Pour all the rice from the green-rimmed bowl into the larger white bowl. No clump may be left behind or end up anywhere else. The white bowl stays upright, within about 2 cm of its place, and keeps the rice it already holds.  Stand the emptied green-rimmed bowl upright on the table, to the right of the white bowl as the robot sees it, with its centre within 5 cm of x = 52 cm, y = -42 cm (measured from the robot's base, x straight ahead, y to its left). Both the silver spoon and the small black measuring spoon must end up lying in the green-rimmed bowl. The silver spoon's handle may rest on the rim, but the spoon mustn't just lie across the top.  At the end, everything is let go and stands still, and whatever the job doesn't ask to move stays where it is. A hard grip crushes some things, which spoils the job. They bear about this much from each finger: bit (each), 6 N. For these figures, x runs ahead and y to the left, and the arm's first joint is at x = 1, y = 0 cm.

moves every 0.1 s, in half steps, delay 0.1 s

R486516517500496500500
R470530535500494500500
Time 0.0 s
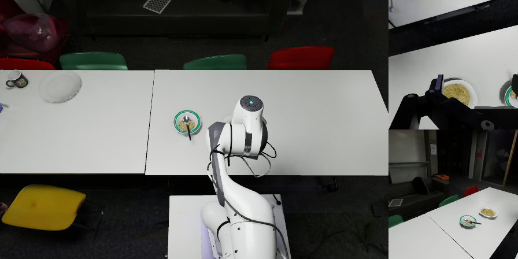C564 R542747347500600498403501524088e533683230

R442558567500486500500
R420582592497482500500
R402600610494480501494
R395608619493480503494
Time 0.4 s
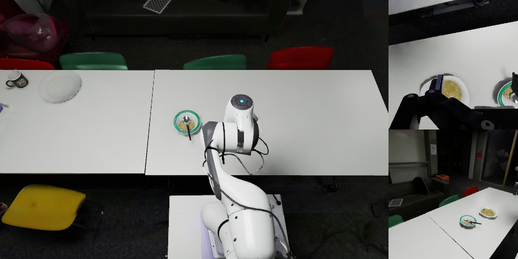C564 R535754355501600500401501517087e534679236

R394612626493480503492
R393608630493480503500
R391602633493480503495
R388602634493480503500
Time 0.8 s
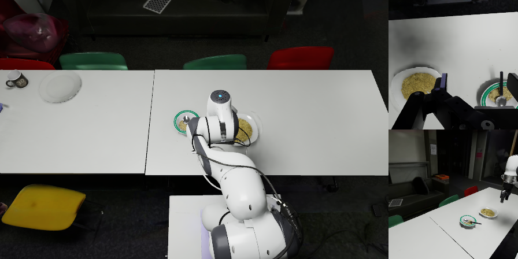C564 R521771371501600499400501505078e534670258

R387602635493480503500
R387606638493480503500
R391606639494480501495
R394606638494480501495
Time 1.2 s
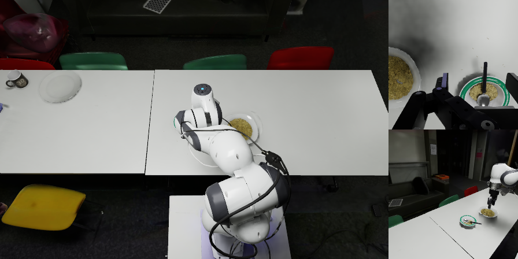C564 R505786388500600497400500493076e532667286

R410590620496484499495
R424576603497488500500
R449546575500494500500
R470520550
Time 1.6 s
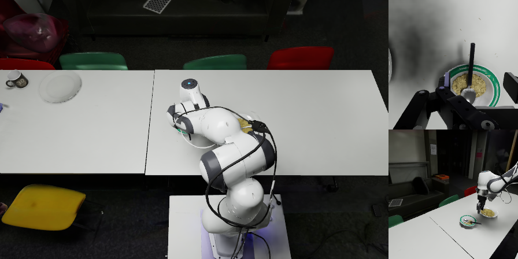C564 R493799402500600495401499484071e529672309

R484502530
R491492520
R492492514
R494494513
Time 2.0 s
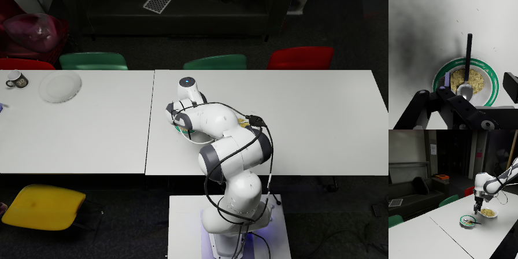C564 R491802405500600495401499483070e528675314

R494496508
R497498505
hold
hold
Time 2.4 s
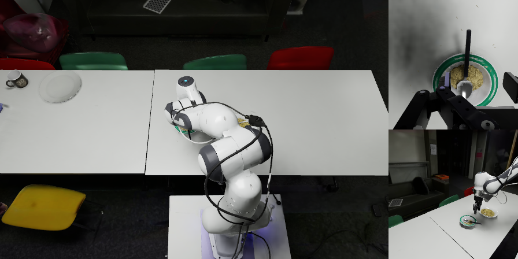C564 R490800407500600496401500483070e528675314

hold
hold
hold
hold
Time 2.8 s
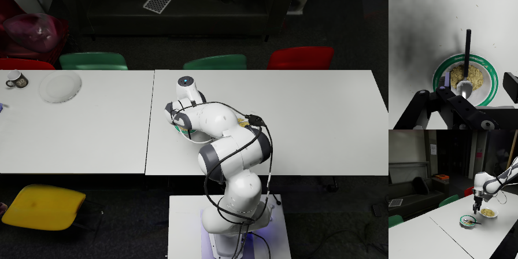C564 R490801407500600496401500483070e528675315

hold
R503524492490500497490
R505548486478500497490
R505590479465500494474
R505622476456502493483
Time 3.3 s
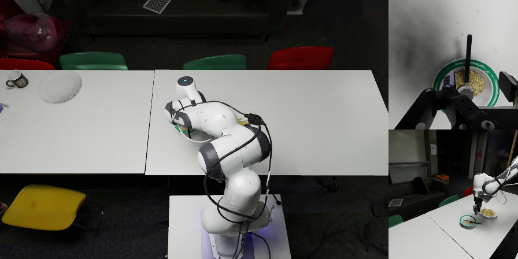C564 R491804405502599490401500483060e527677318

R505628479462500495480
R504622483471500496490
R504590491484500498500
R505558493491500499500
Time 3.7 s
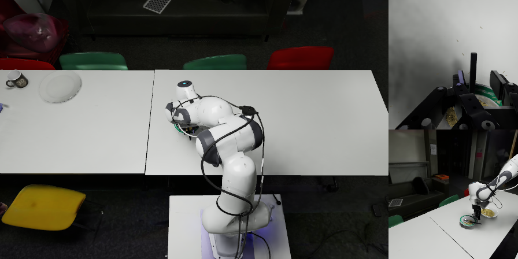C564 R491822400504596472401500484039e526685331

R503528500
R503512502
R502504504
R502502504
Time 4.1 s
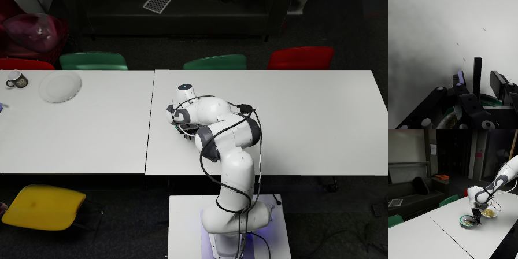C564 R492828399504595469401499484039e526689335

R502502504
R502502504
R502502504
R502502504
R502502501503500500461
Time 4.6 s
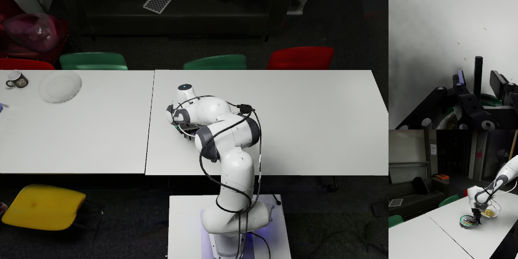C564 R492828399505595469401500484039e525689335

R500500500502500501461
R501500498500500500463
R502500497500500500473
R502500497500500500481
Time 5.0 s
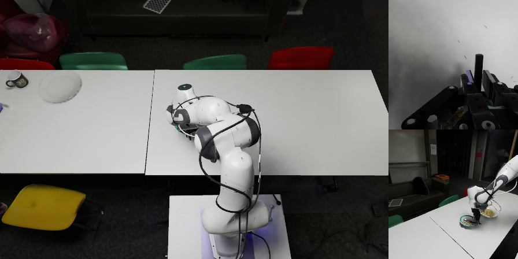C564 R492828400505595470401500484014e525689335

R501500496500500500490
R501500496500500500491
R501500496500500500491
R503470490509500501491
R503440482519500504491
R506410475527500504491
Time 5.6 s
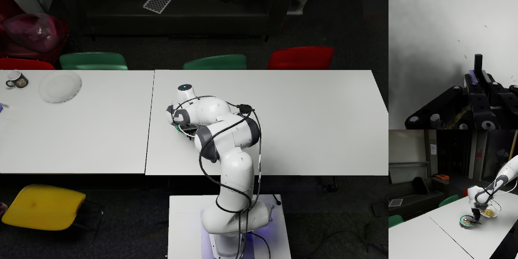C564 R492828400504596473401500484009e525687332

R507388466531500505491
R506406465522500503491
R503436468513502502491
R501468474505502503491
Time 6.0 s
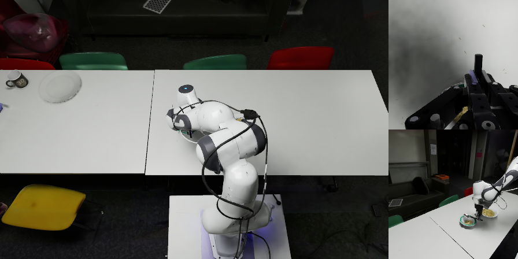C564 R493816399504599485402501483009e526679323

R497490483
R494498488
R493498493
R493494495
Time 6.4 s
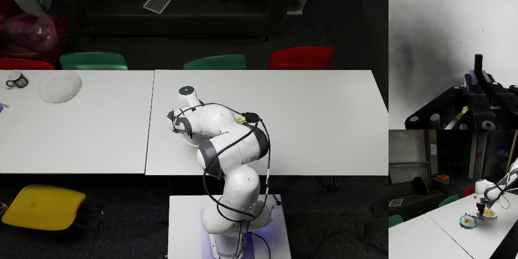C564 R493814396503599486401501483009e527677318

R496494499
R500494500
R502494501
R503496500
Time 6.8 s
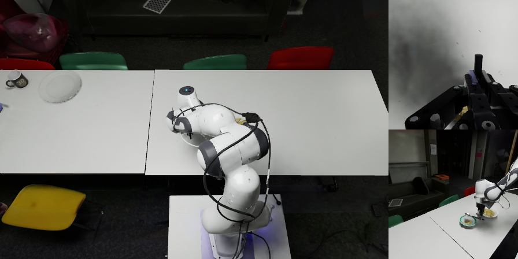C564 R492814396502599486401500484009e527677318

hold
hold
hold
hold
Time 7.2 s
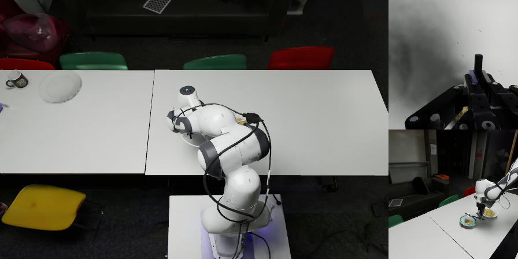C564 R493813396502599486401499484009e527676318

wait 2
R524502507
R550502513503500500491
R595506528
R633508541507500500491
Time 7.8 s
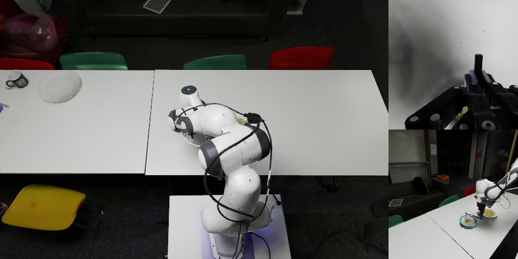C564 R496813397501599486401499483009e529676318

R661508550508500499491
R672510551510500500491
R672510551510498500491
R669512552508498499491
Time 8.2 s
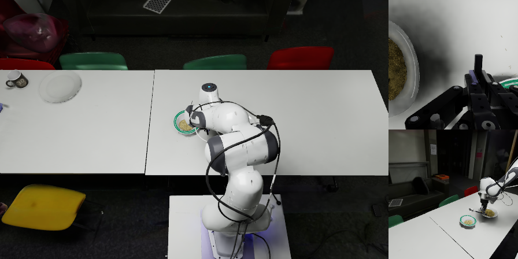C564 R519814403500599489401498484009e534676318

R665514554508496499491
R663516557508496499491
R663520564508496499491
R665522571508498499491
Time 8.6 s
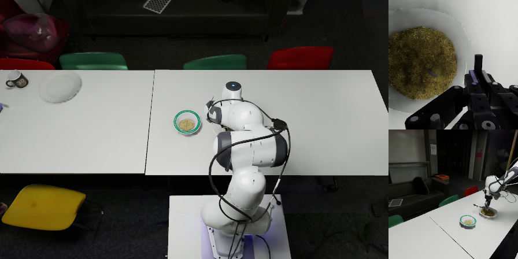C564 R545814409500600493401499484009e541677319

R666526574507498500491
R668528575507498500491
R668528578507498500491
R670528579507498500491
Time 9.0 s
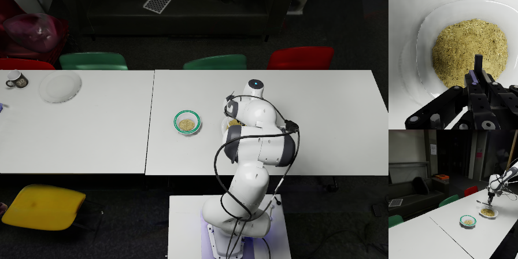C564 R570815415499600497401499483009e548680324

R664542577507498500491
R656554574506498499491
R622588563
R591614555
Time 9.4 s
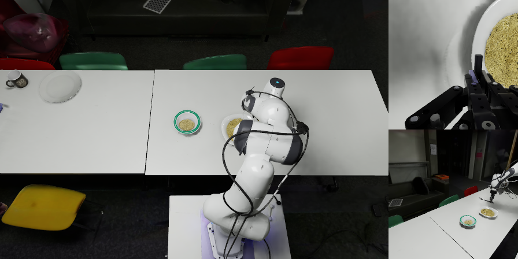C564 R594818423499600502401499483009e557687330

R554628545
R529630538
R517604532
R515578528
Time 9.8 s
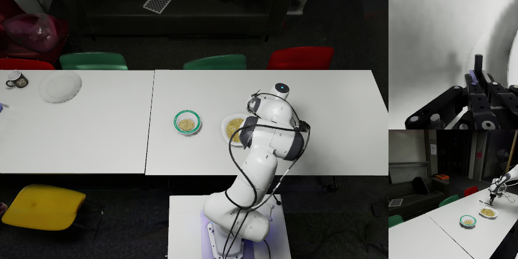C564 R602833425498600501401499483009e564697338

R513550526
R513532524
R511522523
R511520520
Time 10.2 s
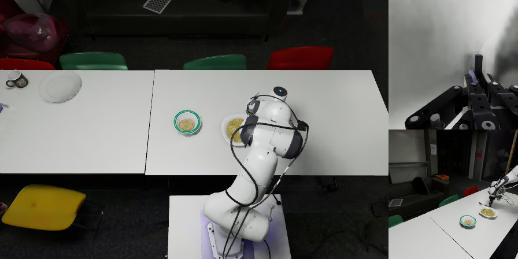C564 R602840426498600501401498483009e565702341

R509518519
R510518517
R508518516
R508520516
R507518515501498498523
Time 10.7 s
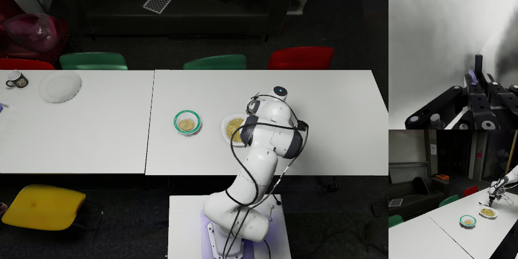C564 R603840427498600502402499483009e565703341

R507514510501498498523
R505508506501500498522
R504502501501500498514
R501502498500500500505
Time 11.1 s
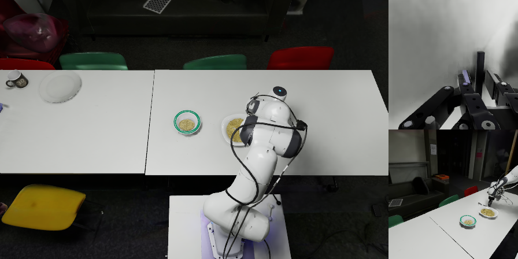C564 R603842429499600502402500482029e566705343

R498500496
R498502496
R498500496
R498500496
R498500496
R498500496
R498500496
R498500496
R498500496
R498500496
R498472496
R498442496
R467402494499502509500
R437364489497504518500
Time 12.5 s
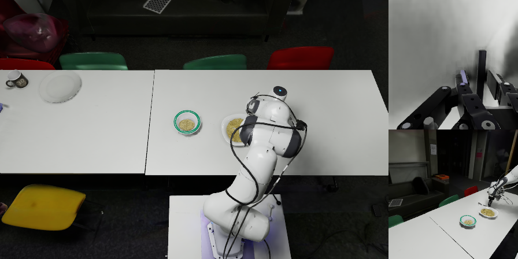C564 R604840430499600503402500482032e565704342

R381380481496508534500
R337410475495512545500
R312446467493512554500
R307472464494514557500
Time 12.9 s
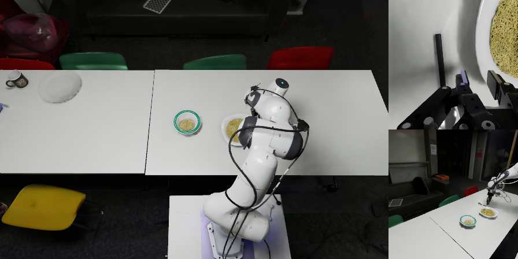C564 R587827431483598503402483487032e563696337

R310482463494514557505
R313480466494514557505
R315476467494514557506
R314472471494514557500
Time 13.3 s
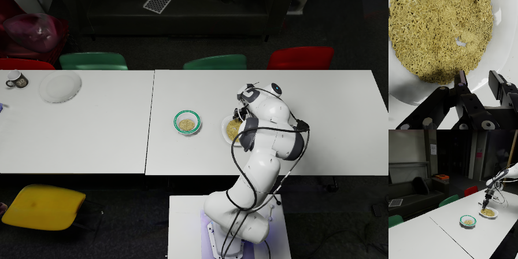C564 R557827427454589503411454496036e563694335

R318474473495512555500
R321476476495512555500
R350480479495510548500
R378482485497508539500
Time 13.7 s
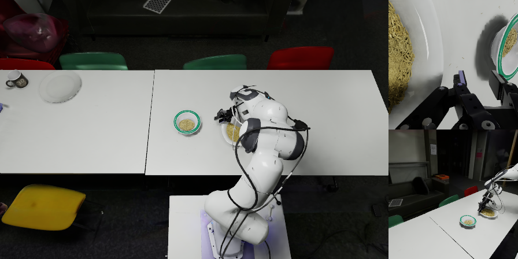C564 R528825424431573506427431504037e563695335

R428484491499504526500
R466482496500502514500
R490482497501500508500
R498480499
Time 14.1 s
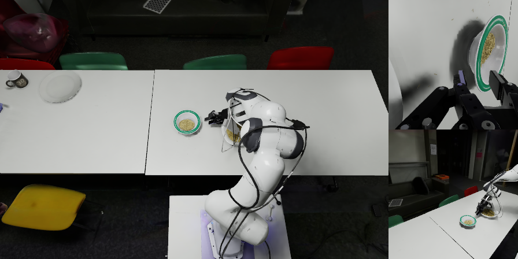C564 R516825423423564507436423507037e564697337

R498480499
R495482497
R495484497
R496490495
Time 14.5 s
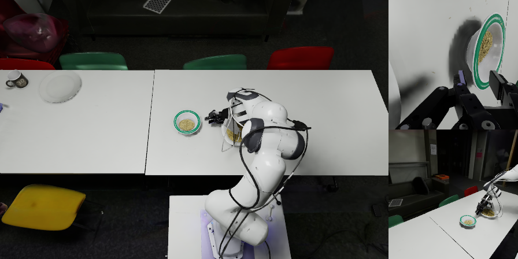C564 R516824423422562508438422506037e565697336

R499494494
R501496496
R501498496
R502498497
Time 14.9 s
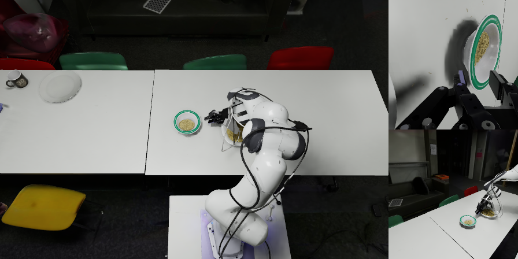C564 R516823423421562507439421506037e566697336

R502498497
R502498497
hold
hold
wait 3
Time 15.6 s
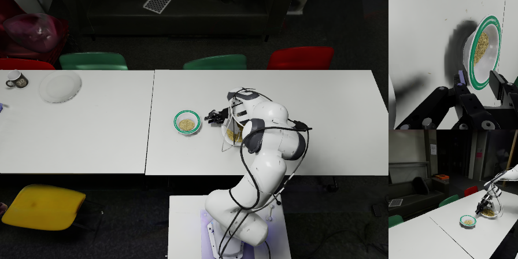C564 R516823423422562507438421506037e565696336

hold
R486514502
R470524504
R448542507
R429558513
R423566519
R425570523
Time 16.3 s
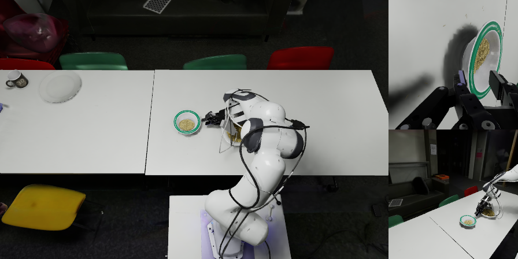C564 R510826421422562505438422505037e564698338

R440558526502506501500
R456548530502506501500
R471536534503508502500
R480528535503508502500
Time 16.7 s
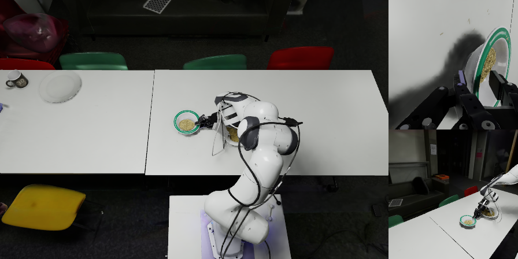C564 R502833420422563503437422506037e563702342

R484522533503508502500
R487518532504506501500
R488516531504506501500
R486516530504506501500
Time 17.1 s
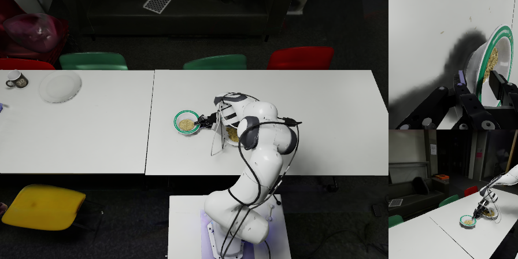C564 R501834421422562504438422506037e563703343

R488516528504506501500
R488516528504506501500
R489516522
R493512517
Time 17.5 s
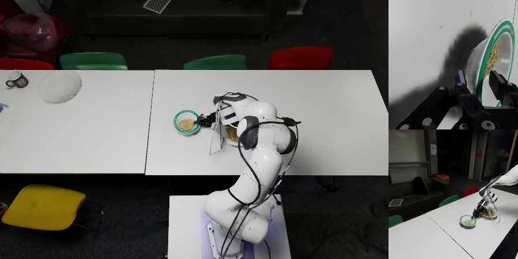C564 R500835423422562506438422506037e562704343

R497506510
R501502506
R502498501500502500463
R501496498500500500463
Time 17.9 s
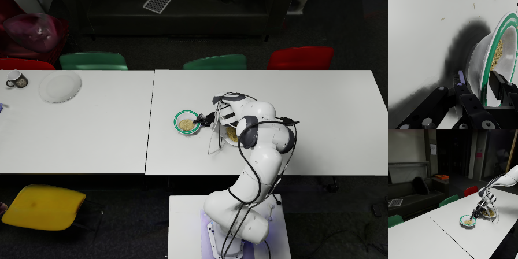C564 R499836425422562507438422506036e562706345

R501496496500500500465
R501496496500500500475
R501496496498500499484
R501496496498500499486
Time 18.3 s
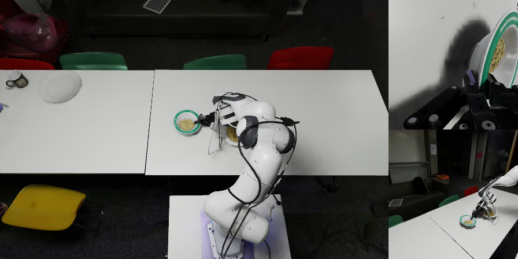C564 R499836425422562507438422506014e562706345

R501496496498500499486
R501496496498500499486
R501478496
R501458496
R502432494
R501410491
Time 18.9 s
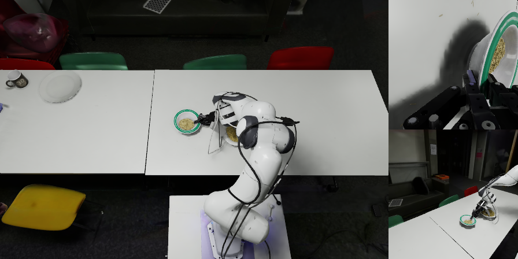C564 R499835426422562508438422505014e562705344

R500404486
R503408482
R503434478
R503460478495500504490
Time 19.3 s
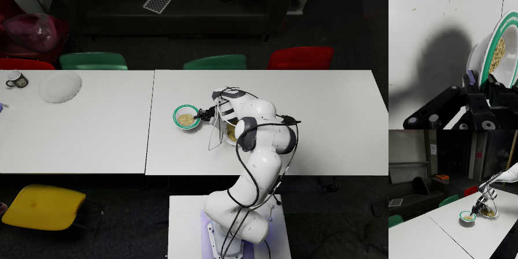C564 R499823427423563509437422505014e560698340

R503480478495500504490
R501490481494500505490
R502490484494500505490
R501488488495500504490
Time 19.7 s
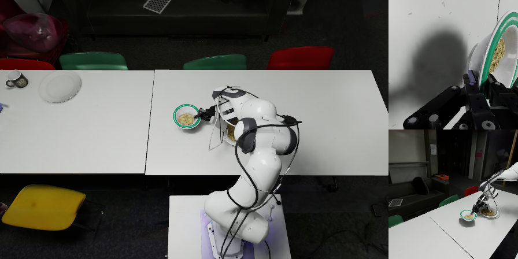C564 R499821426423563508437423505014e559695338

R501488491
R501490496
R499492494
R500496497
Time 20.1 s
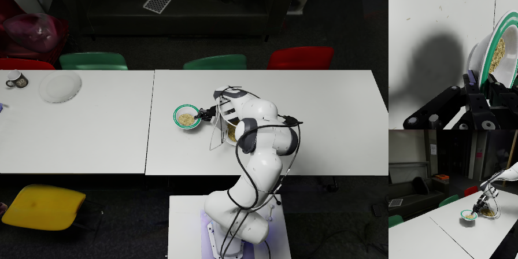C564 R499820425422562507438422506014e559695337

hold
hold
hold
hold
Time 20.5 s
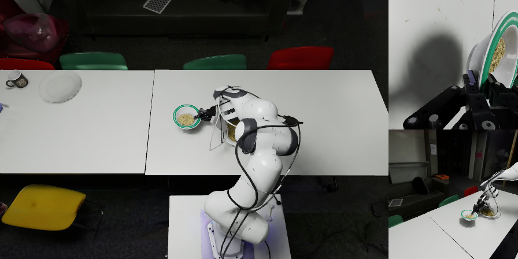C564 R499819424422562507438422507014e559694337

R527502497
R552502493500504500490
R598502484500506497490
R632502476501508496490
R657500469502508494490
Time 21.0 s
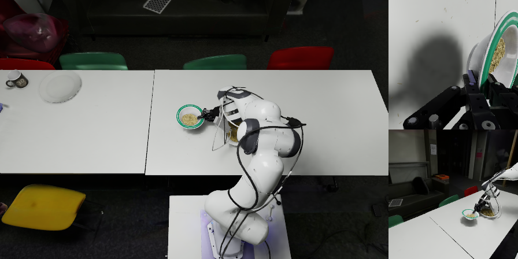C564 R506819424422562509439422510014e562694335

R662500465500506493490
R662500463500506493490
R656500464500506493490
R652502466501504491490
